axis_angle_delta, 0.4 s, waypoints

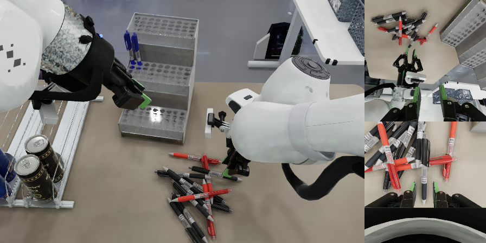R 425 -122 57, 2 28 -96, 100 -7 0, 29. L 416 71 311, 25 -52 -82, 90 44 0, 33. Camera 8 5 719, 65 -2 -76, 0 -100 2

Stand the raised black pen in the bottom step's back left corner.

right position: 0.1 1.0 -3.5; rotation: -0.89 -0.01 -0.45 1.1; gripper: 2.8
left position: 0.0 0.0 0.0; gripper: 3.4
